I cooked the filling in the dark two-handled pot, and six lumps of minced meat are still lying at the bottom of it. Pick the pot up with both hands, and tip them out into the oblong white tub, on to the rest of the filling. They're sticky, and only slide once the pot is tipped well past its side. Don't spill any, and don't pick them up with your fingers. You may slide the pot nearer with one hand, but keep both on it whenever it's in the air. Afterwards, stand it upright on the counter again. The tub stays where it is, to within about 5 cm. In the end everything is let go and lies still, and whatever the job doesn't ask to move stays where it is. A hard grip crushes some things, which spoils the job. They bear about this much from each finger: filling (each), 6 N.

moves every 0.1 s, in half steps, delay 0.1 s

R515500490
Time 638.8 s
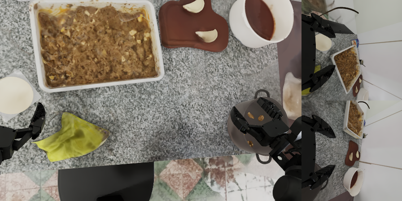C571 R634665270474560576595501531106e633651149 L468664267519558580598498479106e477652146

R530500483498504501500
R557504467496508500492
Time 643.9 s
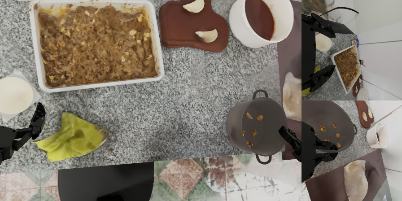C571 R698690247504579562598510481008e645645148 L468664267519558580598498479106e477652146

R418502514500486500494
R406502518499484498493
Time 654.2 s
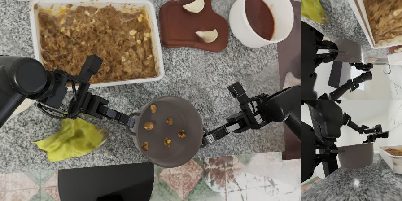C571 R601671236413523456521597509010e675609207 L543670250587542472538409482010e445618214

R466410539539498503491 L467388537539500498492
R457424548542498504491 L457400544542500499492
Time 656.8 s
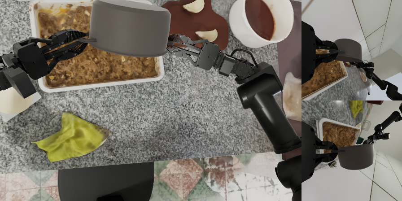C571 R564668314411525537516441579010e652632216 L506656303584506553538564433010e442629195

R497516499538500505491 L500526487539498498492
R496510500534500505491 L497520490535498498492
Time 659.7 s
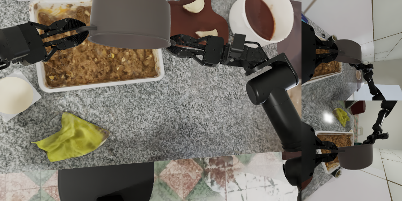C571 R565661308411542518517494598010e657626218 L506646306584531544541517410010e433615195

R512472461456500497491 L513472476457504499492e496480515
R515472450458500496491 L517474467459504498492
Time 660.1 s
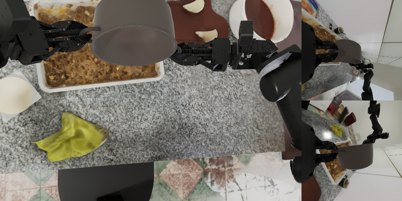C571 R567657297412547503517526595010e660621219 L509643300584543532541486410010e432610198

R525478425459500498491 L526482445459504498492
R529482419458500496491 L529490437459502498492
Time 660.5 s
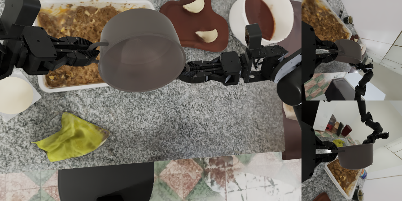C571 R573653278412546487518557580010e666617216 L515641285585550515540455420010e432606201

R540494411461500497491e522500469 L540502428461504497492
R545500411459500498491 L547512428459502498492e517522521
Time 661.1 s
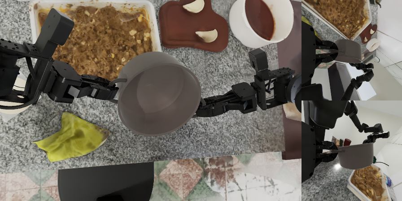C571 R586654254413538469519584551010e673614207 L528646265586551494540427444010e437612207

R557532427455502500491 L559552439455500495492e521518519
R556542434454500498491 L556564443455500495492e521516519
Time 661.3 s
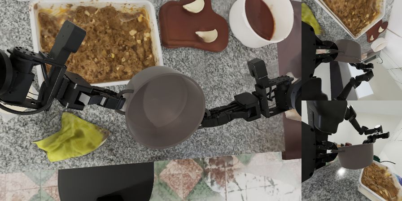C571 R592657246413533464519591537010e674613204 L533652259586549486539419456010e439614209

R554550442456500497491e506490495 L554572451456500497492
R546566453458502496491e496502506 L547588459458500496492
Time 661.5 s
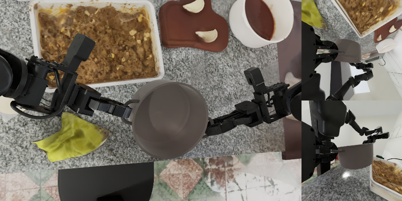C571 R597662240413528459519595523010e675613204 L539659254586546478538413469010e442617211

R539576462459502498491 L538598465460500495492
R523582475466500499491 L523598475465500497492
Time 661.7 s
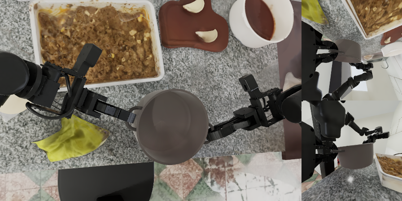C571 R602671236413521455520598508010e673615206 L543671250587541471537409483010e448622214

R513580485474500497491 L514594484473500500492e539522525
R507568492484502499491 L507578492484500499492e528510520
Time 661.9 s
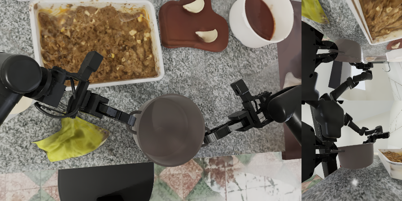C571 R603678235413519454521598501010e670618207 L544678249587539468537408489010e451624215

R503558496491502500491 L504564496491500500492
R504540498493502499491 L503544496493500499492
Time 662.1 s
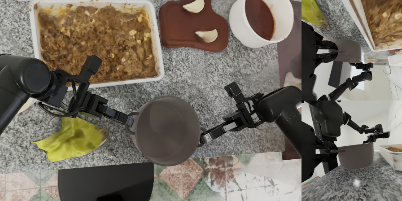C571 R603684235413518453520598499010e668621209 L544685249587538467537408491010e454625217

R501528497e487504515 L502532495
R502516499e496496513 L503520496
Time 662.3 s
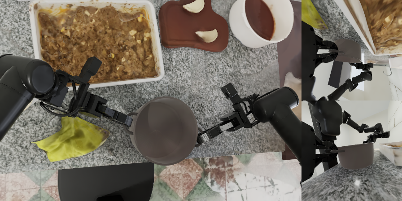C571 R603687234413517453521598498010e666622210 L544688249586538467537408492010e455626218

R504508500 L503512496
R505504502498500501521 L503506496499498498522e494488505
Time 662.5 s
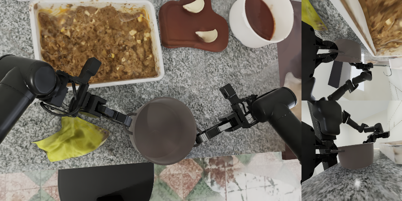C571 R603688235413517453521598497010e666622211 L544689249587537467537407492010e455626218

R505502502497500499521 L501504497499498498522e492484506
R513500504497502499532 L487502496498502501533
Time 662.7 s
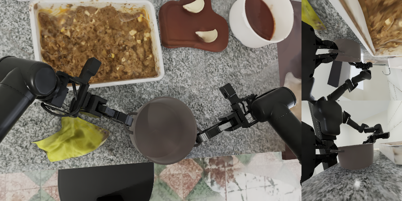C571 R603688235413516453520598498023e666622211 L545688249588536468536407493024e455625218

R524500508498502496522 L476502501497500504522
R541496515498506496513 L460494509497494504513
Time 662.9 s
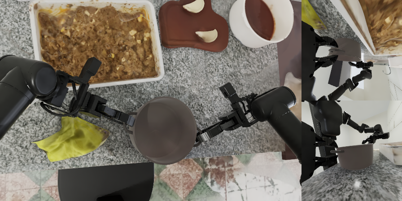C571 R605687236413516453519598498042e666621212 L543687250587536468536407493043e453623218

R555490524498514496505 L447486515498488501500
R557490525498516496500e516472501 L445482516500488500500
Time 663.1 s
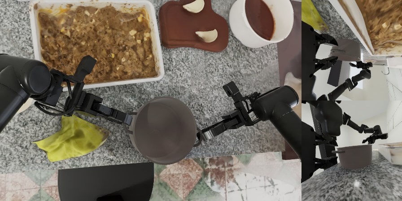C571 R609686238412516456520598497044e667620212 L539685251588536471536407494045e451622217

R551486522497514499500e515474504 L453480512498488501500
R540492513497508495500 L468486507498492501500
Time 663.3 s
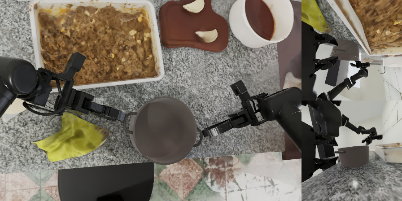C571 R613684241410516460518598496045e668618212 L535682253590536475536407496045e448620215

R529494508497506495500 L476494501
R515496504 L489500496e490486498
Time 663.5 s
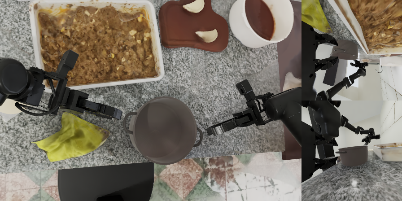C571 R615683242409517462519598496045e668617212 L532681254590536476536407496045e446619215

R512500501 L492504497e493488499
R508502498 L493508495
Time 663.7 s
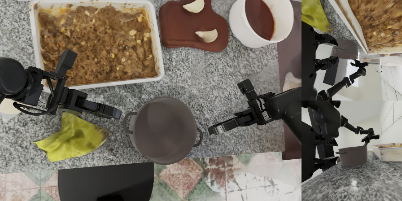C571 R615683242409517462520598496045e669616212 L532681254590536476536407496045e446618215

R508504498 L496508496
R508504498 L496508496
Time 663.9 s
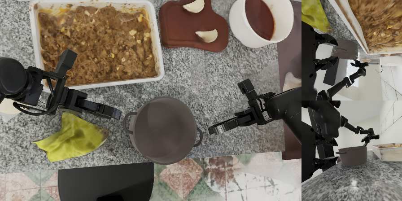C571 R616683242409517462520598496045e669616212 L532681254590536476536407496045e446617215

R507504496 L496508496
R505502497 L496506497
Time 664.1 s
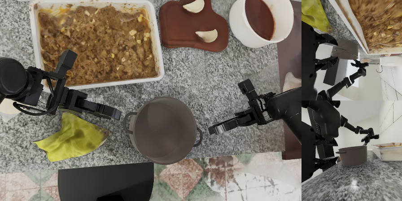C571 R616683242409517462520598495045e669616212 L532681254590536475536407496045e446617215

R504500498 L496504497
L497504499
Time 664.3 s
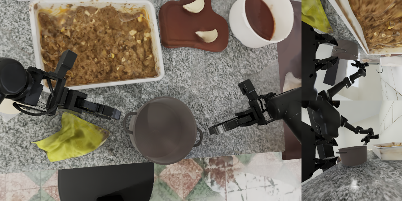C571 R616683242409517463520598495045e669616212 L532681254590536476537407496045e446617215

hold
hold
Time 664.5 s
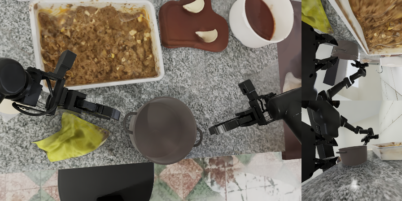C571 R616683242409517463521598495045e669616212 L531682254590537476537407497045e446617215

hold
hold
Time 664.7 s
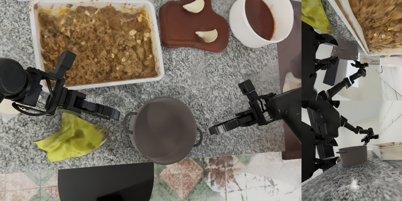C571 R616684242409517463521598495045e669616212 L531682254590537476537407497045e446617215

hold
hold
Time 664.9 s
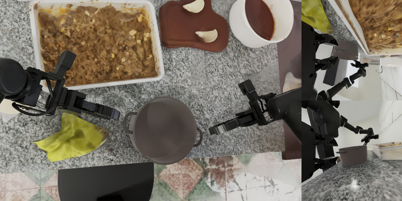C571 R616684242409517463521598495045e669616212 L531682254590536476537407497045e446618215

hold
hold
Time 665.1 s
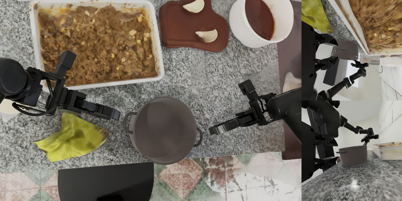C571 R616683242409517463521598495045e669616212 L531682254590536476537407497045e446618215

hold
hold
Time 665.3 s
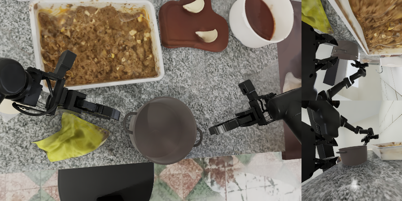C571 R616683242409517463521598495045e669616212 L531682254590536476537407497045e446618215

hold
hold
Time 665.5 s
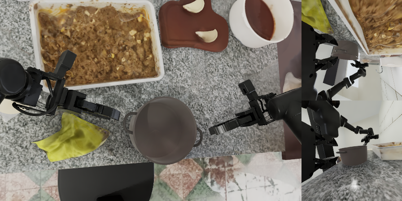C571 R616683242409517463521598495045e669616212 L531682254590536476537407497045e446618215

hold
hold
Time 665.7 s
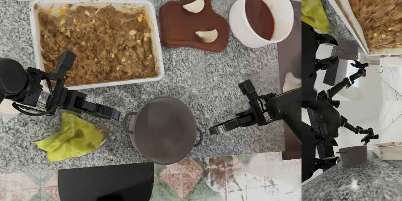C571 R616683242409517463521598495045e669616212 L531682254590536476537407497045e446618215

done
